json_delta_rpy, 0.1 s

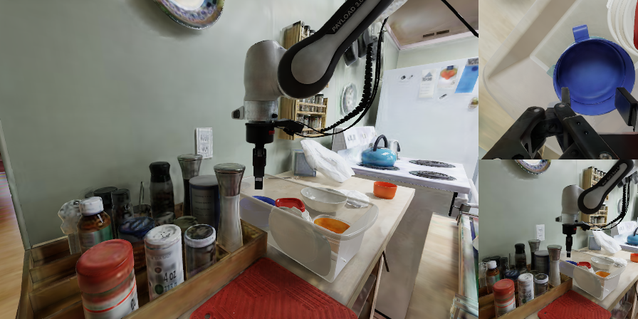R 484 311 119, 1 -3 -100, -67 74 -3, 50. Camera 137 692 288, 73 -65 -20, -66 -75 1

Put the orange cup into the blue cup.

{"arm": {"position": {"x": -5.3, "y": -14.4, "z": 0.4}, "rotation": {"roll": 0.0, "pitch": -0.2, "yaw": 0.0}, "grip": 0.54}}
